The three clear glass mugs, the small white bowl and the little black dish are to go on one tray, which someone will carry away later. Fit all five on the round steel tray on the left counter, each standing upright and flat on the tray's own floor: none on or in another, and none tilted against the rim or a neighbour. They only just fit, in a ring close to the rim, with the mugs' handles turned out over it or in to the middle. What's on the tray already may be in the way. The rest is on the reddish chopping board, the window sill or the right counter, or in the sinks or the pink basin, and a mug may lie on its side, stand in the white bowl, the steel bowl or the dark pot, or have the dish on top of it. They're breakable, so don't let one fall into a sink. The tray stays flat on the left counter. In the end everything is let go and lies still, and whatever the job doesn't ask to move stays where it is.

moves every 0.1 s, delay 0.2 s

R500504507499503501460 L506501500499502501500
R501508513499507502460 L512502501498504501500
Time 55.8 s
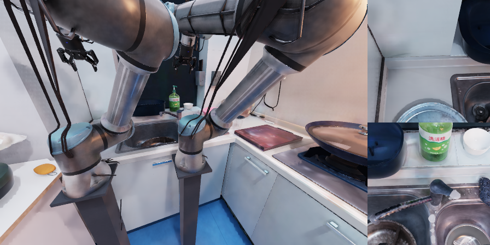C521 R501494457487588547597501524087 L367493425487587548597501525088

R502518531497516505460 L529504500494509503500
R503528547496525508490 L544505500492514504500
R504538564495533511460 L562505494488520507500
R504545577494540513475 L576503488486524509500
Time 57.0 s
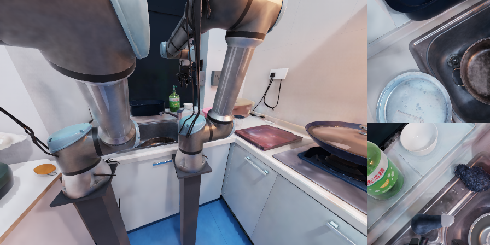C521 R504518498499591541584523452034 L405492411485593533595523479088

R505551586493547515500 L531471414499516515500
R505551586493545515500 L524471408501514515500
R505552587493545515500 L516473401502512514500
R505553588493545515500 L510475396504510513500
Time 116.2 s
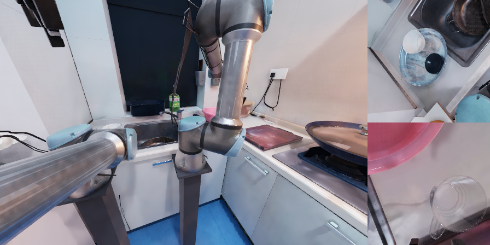C521 R607558463512599499599488493033 L416478336465582545573554459088

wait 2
R500506503500497500500
R501512506500495501500
R503527513500488501500
R505540519500482502500
R506547519500482501500
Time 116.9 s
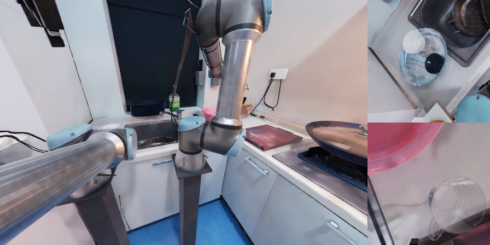C521 R608559464512599499599488495033 L416478336465582545573554459088

R506550518500483501500
R506548512500488501500
R505545508500493501500
R504537504500496500500
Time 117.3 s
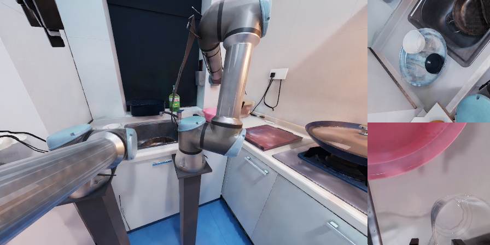C521 R609569468511599501599489509033 L416478336465582545573554459088

R503530502
R502521500499499500466
R501513500499500500466
R500508499499500500466
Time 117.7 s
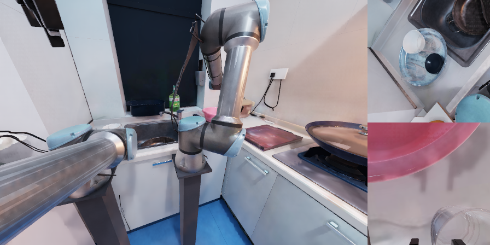C521 R610579470510599501599489513033 L416478336465582545573554459088

R500504499
R500502500500500500480
R500502500500500500492
R500502500500500500492
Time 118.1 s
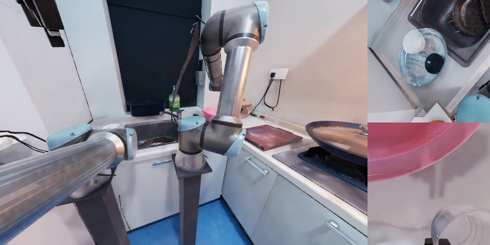C521 R611580470510599501599490514007 L416478336465582545573554459088

R499502499500500500492
R499501499
R499501499
R499501499
R499501499
R499501499
R499502499
R499502499
R499501499
R499501499
R499501499
R499501499
R499501499
R499494499
R499486498
R494476498
R490466499500502500492
R470464496500507500492
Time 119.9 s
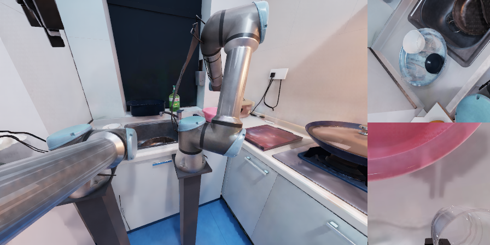C521 R610579469510599501599490514007 L416478336465582545573554459088

R452465494501511500492
R430465491501516500492
R414467488500520499492
R403466486500522499492
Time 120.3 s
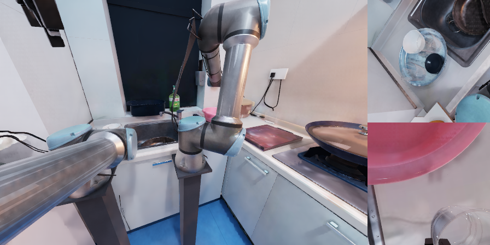C521 R605572469510599500599490509007 L416478336465582545573554459088

R397466485500523499492
R394466484500524499492
R393466483500524499492
R393467482500525500492
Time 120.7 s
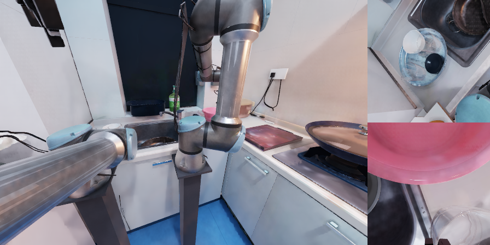C521 R582563467510599498599490491007 L416478336465582545573554459088

R393468482501525500492
R392471482501525500492
R391473482501525500492
R389478482500525499492
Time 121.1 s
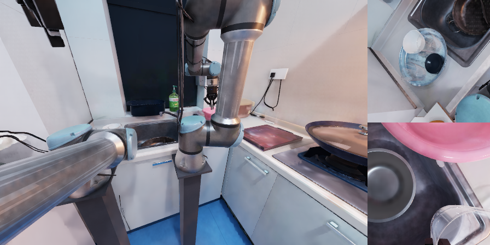C521 R556555464510599496595489471007 L416478336465582545573554459088

R389482482500525499492
R388488482500525499492
R388492481500524499492
R387495481500524500492
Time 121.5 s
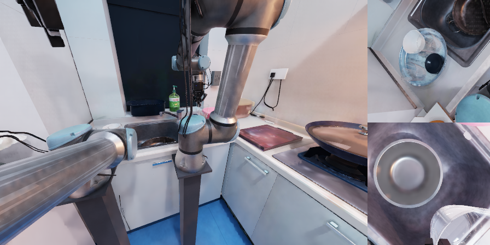C521 R529550461510599495587489451007 L416478336465582545573554459088

R387497481500524500492
R387498481500525500492
R387498482500525500492
R386499482500525500492
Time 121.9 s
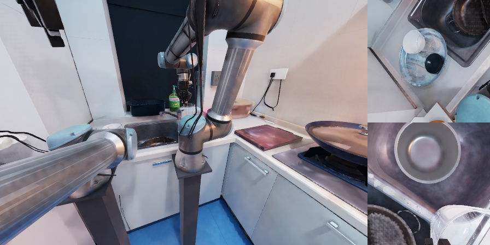C521 R502548458509599493575489435007 L416478336465582545573554459088

R386500482500525499492
R386500482500525499492
R386500482501525499492
R386500482501524500492
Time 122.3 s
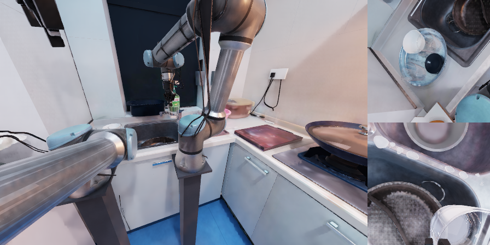C521 R475548455507599491559488420007 L416478336465582545573554459088

R385500482501524500492
R385500482500524500492
R385500482500525500492
R385500482500525500492
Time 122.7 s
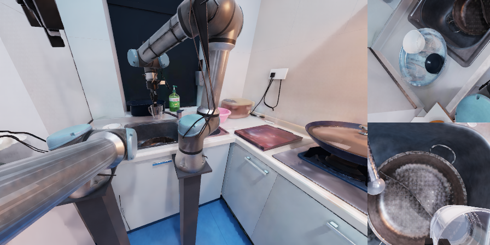C521 R444548451505599490539489409007 L416478336465582545573554459088

R385500481500525500492
R385500481500525500492
R385500481500525500492
R385500482500524500492
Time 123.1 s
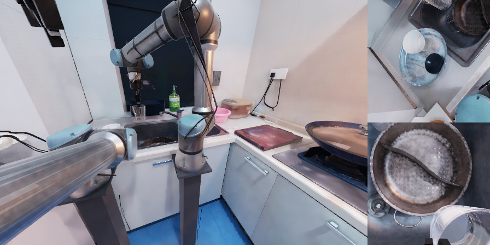C521 R420548449504599489522489403007 L416478336465582545573554459088

R386500482500524500492
R386501482500524500492
R386501482500525500492
R391501482500524500492
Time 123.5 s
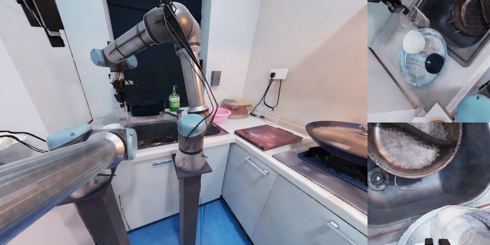C521 R392548446501599489501489401007 L416478336465582545573554459088

R396502483500524500492
R413507485500519500492
R429512488500515499492
R452518491500510499492
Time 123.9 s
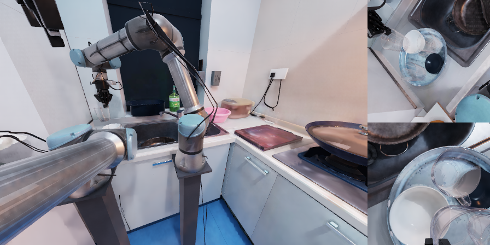C521 R366548443499599489481489402007 L416478336465582545573554459088

R471522494500506500492
R484518496
R492513497
R496508498
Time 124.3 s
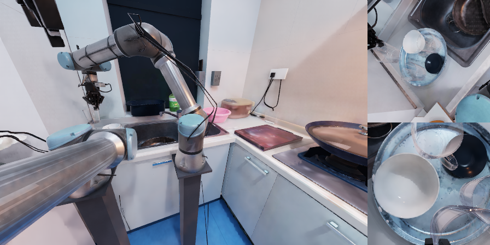C521 R353552441499599489471489405007 L416478336465582545573554459088

R498505498
R499503498
R499502498
R499501498
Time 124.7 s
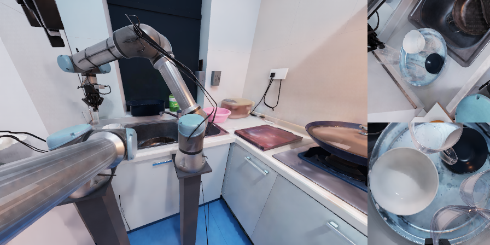C521 R351554441498599489471489405007 L416478336465582545573554459088

R499501498
R499501498
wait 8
R500509501
R499518500500499500492
R499534500
R498547500500497500492
R498552500
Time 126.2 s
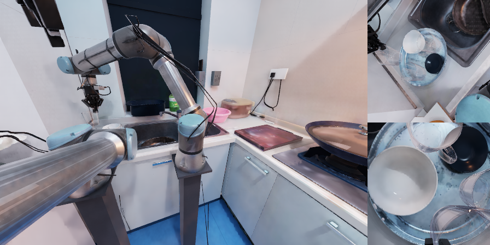C521 R351556440498599489471489405007 L416478336465582545573554459088

R499554500
R499549500
R500543500
R500534500
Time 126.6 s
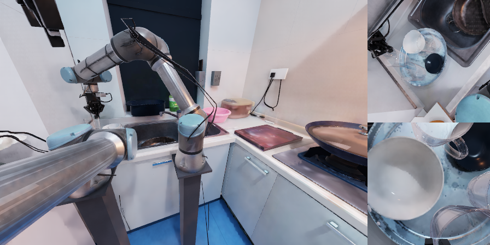C521 R350568440498599489473489404007 L416478336465582545573554459088

R500527500
R500518500
R500511500
R500506500501500500514
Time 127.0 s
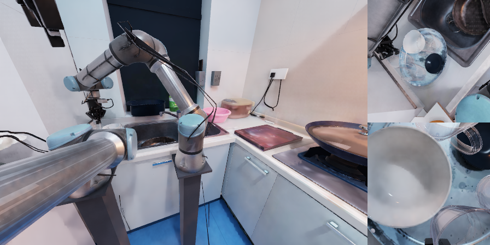C521 R350577440498599489473489404007 L416478336465582545573554459088

R500503500501500500510
R500501500501500500510
R500500501500500500510
hold
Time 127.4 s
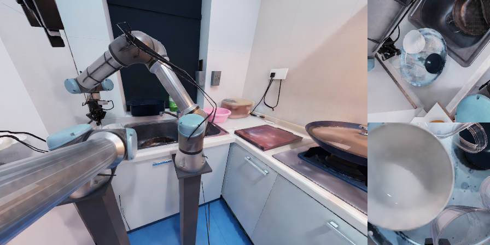C521 R350579440498599489473489404011 L416478336465582545573554459088

hold
hold
hold
hold
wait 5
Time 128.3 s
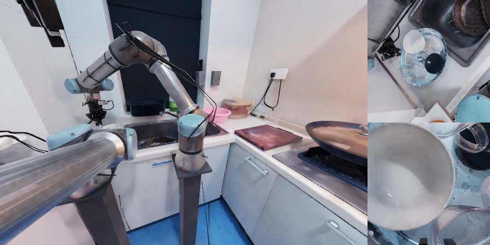C521 R350579440498599489473489404017 L416478336465582545573554459088

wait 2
R500493500
R500486501
R500472502
R500459503
R501444500501500501540
R501433496501500500540
R503420487503500500540
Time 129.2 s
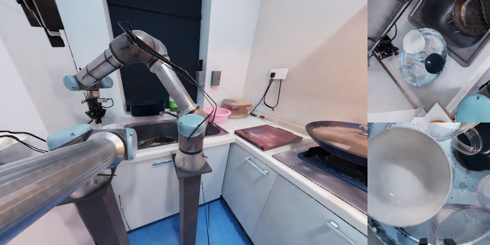C521 R350574441499599489473489404017 L416478336465582545573554459088

R503412478505500500540
R504407471507500499540
R505405467508500499540
R505412468507500499530
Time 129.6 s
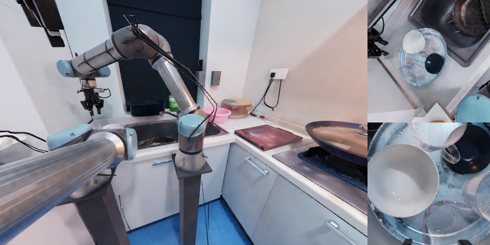C521 R351556439499600491473491404051 L416478336465582545573554459088

R505420470507500500530
R504436476505500500518
R503450481504500500500
R502467488
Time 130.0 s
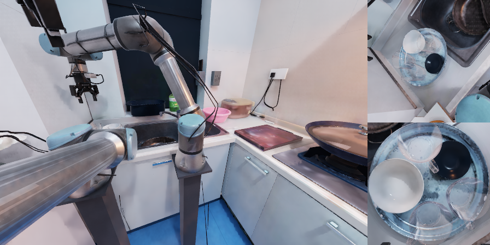C521 R352536431500600497473497404085 L416478336465582545573554459088

R502479492
R501488496
R501493497
R500496498
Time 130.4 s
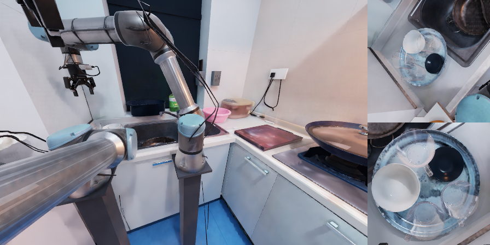C521 R352527428501600500473500404087 L416478336465582545573554459088

R500497499
R500497499
R500497499
R500497499
R500498499
R500498499
hold
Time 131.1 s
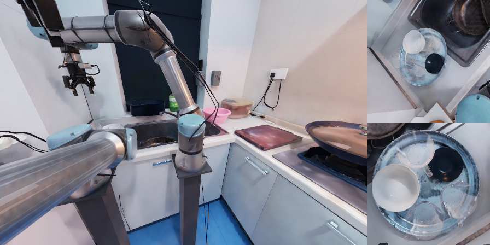C521 R352526427500600500473500404087 L416478336465582545573554459088

hold
hold
hold
hold
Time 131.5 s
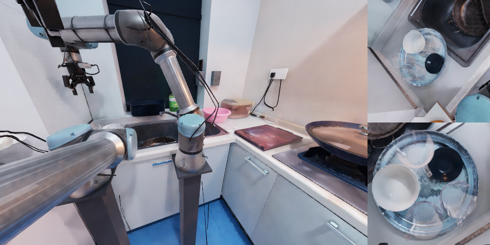C521 R352525427500600500473500404087 L416478336465582545573554459088

hold
hold
hold
hold
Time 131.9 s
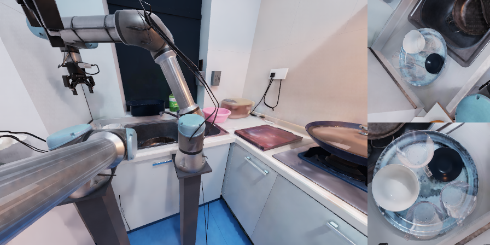C521 R352525427500600500473500404087 L416478336465582545573554459088

hold
hold
hold
hold
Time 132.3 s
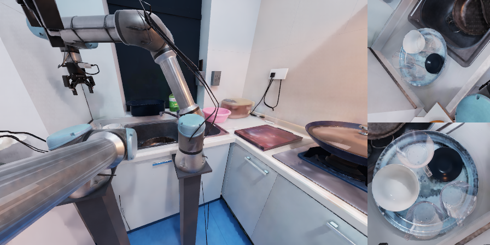C521 R352525427500600500473500404087 L416478336465582545573554459088

done
